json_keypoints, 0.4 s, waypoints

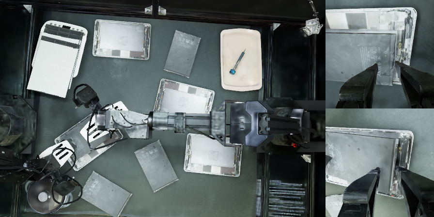R 6 147 46, -3 32 -95, 62 -74 -27, 22. L -75 261 31, 13 -17 -98, -58 79 -22, 25. Camera 6 -12 840, 7 -6 -100, 0 -100 6
{"right": {"points": [9.1, 108.5, 160.0, -7.4, 162.8, 52.1, 18.8, 131.5, 40.7]}, "left": {"points": [-91.5, 281.1, 147.7, -88.4, 278.6, 25.6, -62.3, 242.9, 35.4]}}

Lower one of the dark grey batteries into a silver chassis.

{"right": {"points": [8.8, 112.2, 155.4, -7.0, 166.8, 48.0, 16.6, 138.9, 37.1]}, "left": {"points": [-90.2, 277.7, 145.5, -85.6, 272.5, 23.9, -61.5, 239.7, 33.5]}}
